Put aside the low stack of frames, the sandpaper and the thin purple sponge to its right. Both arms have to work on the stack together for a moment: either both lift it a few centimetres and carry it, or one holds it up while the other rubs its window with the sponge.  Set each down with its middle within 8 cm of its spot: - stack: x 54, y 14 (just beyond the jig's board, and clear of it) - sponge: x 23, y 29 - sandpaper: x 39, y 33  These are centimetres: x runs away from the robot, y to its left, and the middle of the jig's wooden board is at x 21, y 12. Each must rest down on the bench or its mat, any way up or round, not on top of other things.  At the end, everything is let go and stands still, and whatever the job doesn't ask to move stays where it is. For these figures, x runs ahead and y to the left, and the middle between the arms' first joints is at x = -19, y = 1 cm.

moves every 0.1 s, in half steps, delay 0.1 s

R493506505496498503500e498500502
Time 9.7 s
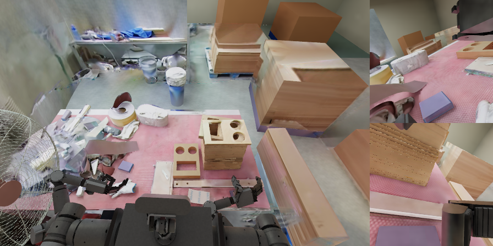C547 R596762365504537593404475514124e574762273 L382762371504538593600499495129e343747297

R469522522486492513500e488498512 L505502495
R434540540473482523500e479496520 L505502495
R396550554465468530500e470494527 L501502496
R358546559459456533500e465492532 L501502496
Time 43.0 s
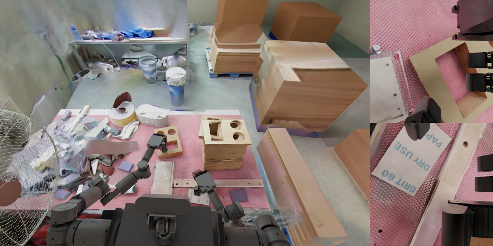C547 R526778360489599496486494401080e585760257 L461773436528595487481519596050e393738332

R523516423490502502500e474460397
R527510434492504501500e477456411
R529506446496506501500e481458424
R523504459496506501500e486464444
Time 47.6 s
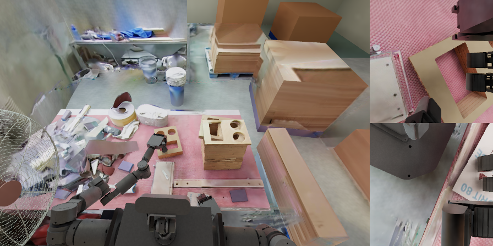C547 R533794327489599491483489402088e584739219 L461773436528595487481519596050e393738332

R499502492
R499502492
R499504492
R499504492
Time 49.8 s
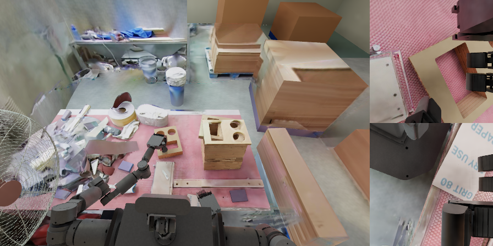C547 R532789332489599490477487403086e577741221 L461773436528595487481519596050e393738332

R498496514500504500500
R499494516e477502506
R499494516
R496494515500502502500
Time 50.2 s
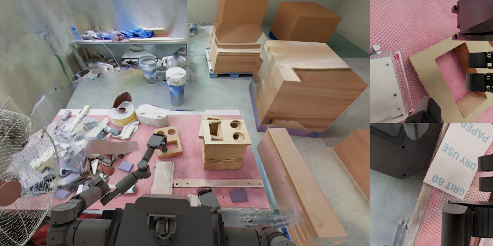C547 R531787336489599491475488404086e573742223 L461773436528595487481519596050e393738332

R498496513
R500496512500504500500
R500496510
R499496508
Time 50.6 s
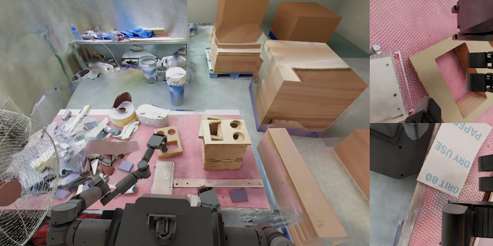C547 R531786339488599491473488404086e571743225 L461773436528595487481519596050e393738332

R499498508
R499498508
R499498506500502500500
R499498506e486498502
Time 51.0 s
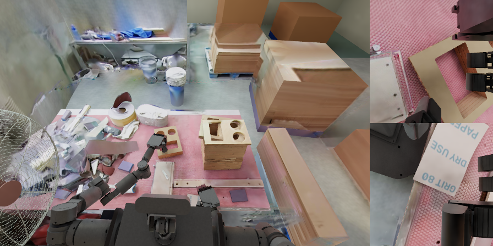C547 R531786340488599491473488405086e570744226 L461773436528595487481519596050e393738332

R499498506
R497498505
R499498504
R501498506500502500500
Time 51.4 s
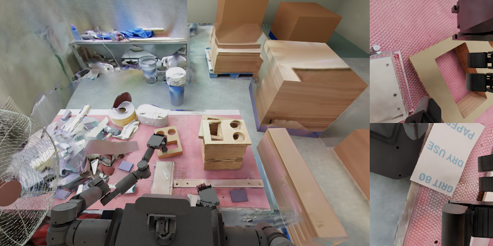C547 R531785341488599491472488405086e568744227 L461773436528595487481519596050e393738332

R499498506
R499498504
R499498504
R499498504
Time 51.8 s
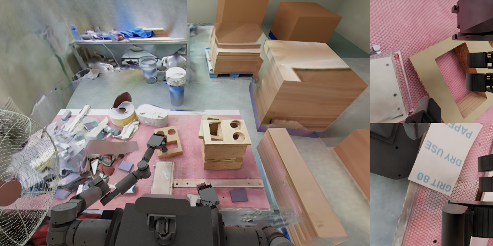C547 R531785342488599491471488405086e567744228 L461773436528595487481519596050e393738332

R501498506
R501500506500502500500
hold
hold
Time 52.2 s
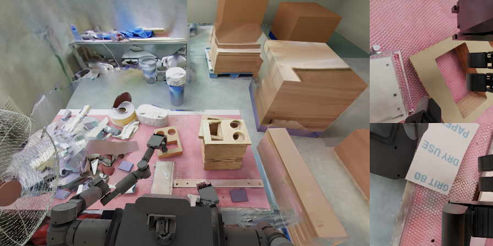C547 R531784344488599491471488405086e566744228 L461773436528595487481519596050e393738332

hold
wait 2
R500510500
R500522502
R500528502
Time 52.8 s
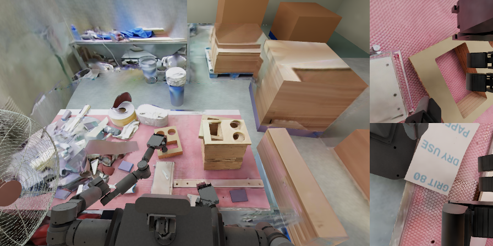C547 R531787343488599491471488405086e566745229 L461773436528595487481519596050e393738332

R500528502
R500528502
R500522502
R500514500
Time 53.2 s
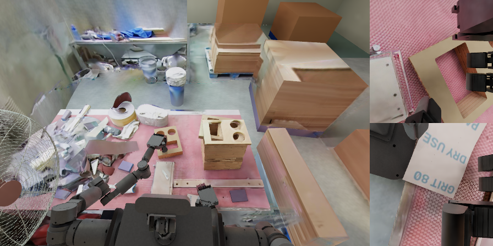C547 R531792344488599491471488405086e568745229 L461773436528595487481519596050e393738332

R500512500
R500512500
R499508496
R498506490
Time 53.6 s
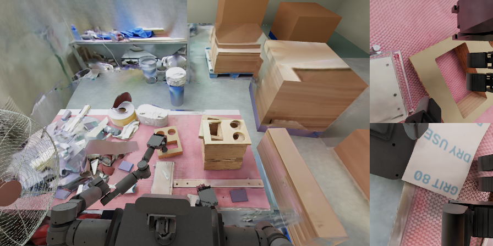C547 R531794344488599491471488405086e568745229 L461773436528595487481519596050e393738332

R497504482
R498502474
R498502474
R498502474
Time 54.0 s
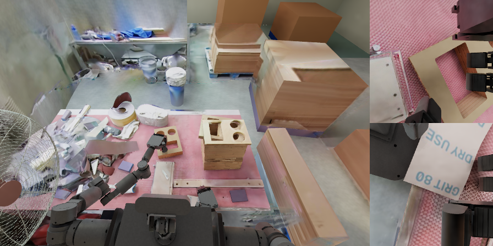C547 R530794340488599492471489405087e568743226 L461773436528595487481519596050e393738332

R498500474
R497502480
R499490492
R500476502
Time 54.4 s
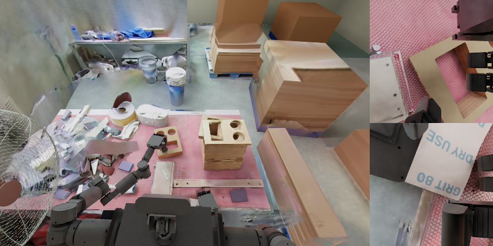C547 R530794336488599491471488405087e568740223 L461773436528595487481519596050e393738332

R500480502
R502484500513494502500
R504484499527486502500
R506482497533482501500
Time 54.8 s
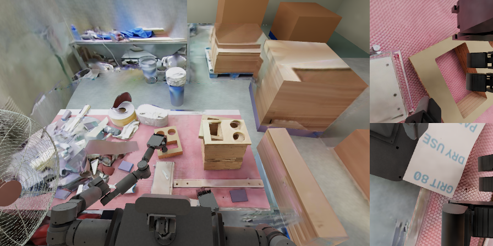C547 R530790336487599497474494404086e571740222 L461773436528595487481519596050e393738332

R504480497531482501500
R504482497531482501500
R504482499533482501500
R504482497531480501500
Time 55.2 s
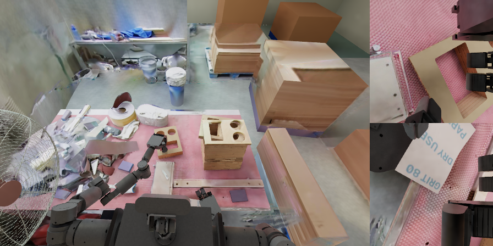C547 R531786336485597519486517402086e585741222 L461773436528595487481519596050e393738332

R504482497531482501500
R504490499518490501500
hold
hold
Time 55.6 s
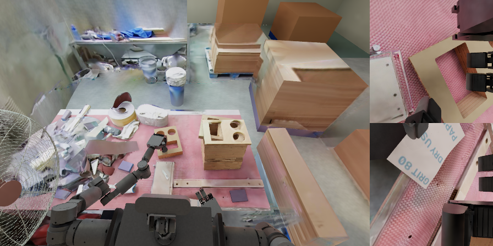C547 R531783335482593533496533406086e592743224 L461773436528595487481519596050e393738332

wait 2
R499508492508494501488
R497518484517488503488
R500516486513490502505
R500514486513492502500
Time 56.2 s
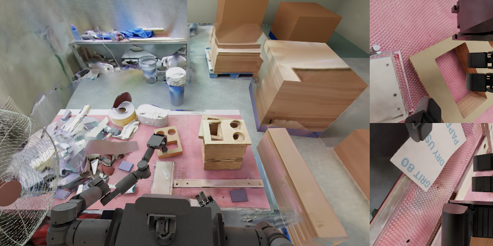C547 R531786333479590538501539408072e593744226 L461773436528595487481519596050e393738332

R497516482517488505500
R498514486513490504500
R500514488513490502500
R499518484517488503500
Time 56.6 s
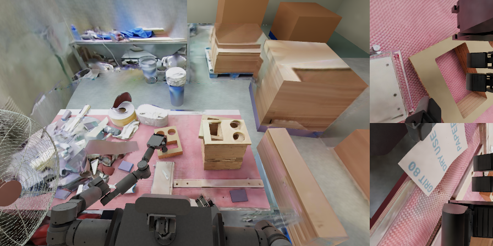C547 R531789330474585545506548412072e594746229 L461773436528595487481519596050e393738332

R500514488515492504500
R499516496506496501500
R500524500
R500528500e482510513
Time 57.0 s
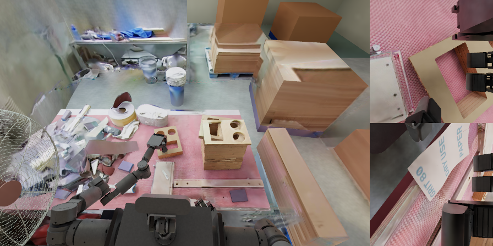C547 R530792328470581550509555417072e595750234 L461773436528595487481519596050e393738332

R498528500e480510516
R498528502
R500528502
R500522500
